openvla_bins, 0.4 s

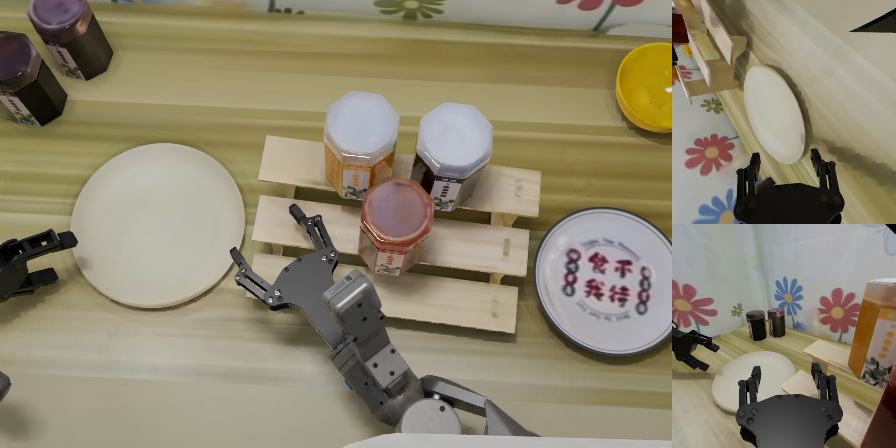R -71 13 796, -62 -74 26, 79 -58 20, 70. L -318 40 863, 66 -20 72, -52 57 64, 69. Camera 894, 0 -32 -95

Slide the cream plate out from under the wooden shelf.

done
